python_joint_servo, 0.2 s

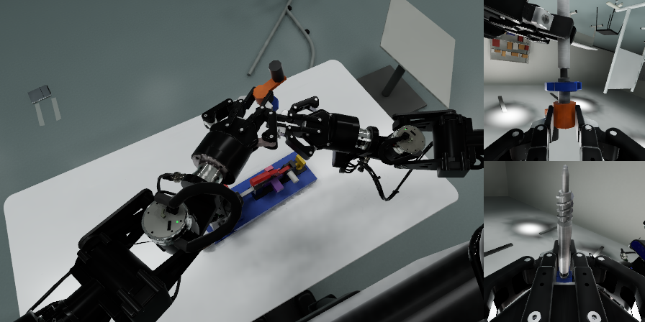R joints 49 -43 14 99 58 28 3, 427 -51 308, 57 81 10, -80 58 -16, 15. L joints -86 45 -3 -111 -106 -12 -10, 427 -17 404, 57 -82 -7, 80 57 -19, 27. Camera 136 167 847, 40 -20 -89, -45 -89 0
right.servo_j([0.863, -0.752, 0.249, 1.724, 1.015, 0.485, 0.049])
right.gripper.move(0.015)
left.servo_j([-1.506, 0.778, -0.049, -1.931, -1.843, -0.215, -0.167])
left.gripper.move(0.027)

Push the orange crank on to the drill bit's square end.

right.servo_j([0.864, -0.754, 0.248, 1.726, 1.024, 0.481, 0.047])
right.gripper.move(0.043)
left.servo_j([-1.498, 0.776, -0.047, -1.931, -1.833, -0.229, -0.166])
left.gripper.move(0.000)
